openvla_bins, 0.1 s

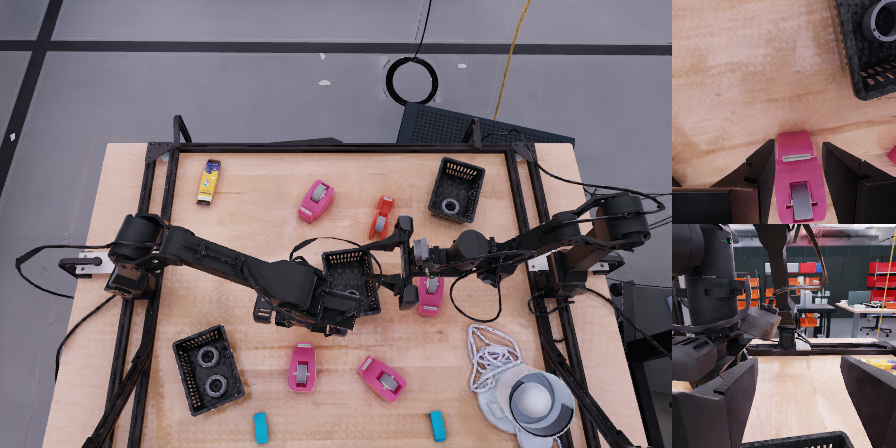R 61 73 920, -100 -2 -7, -1 -92 40, 50. L -63 195 960, 1 39 92, 99 15 -7, 28. Camera 1060, 3 -40 -92

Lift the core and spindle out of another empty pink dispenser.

128 128 128 128 128 128 150 127 145 122 128 123 123 87
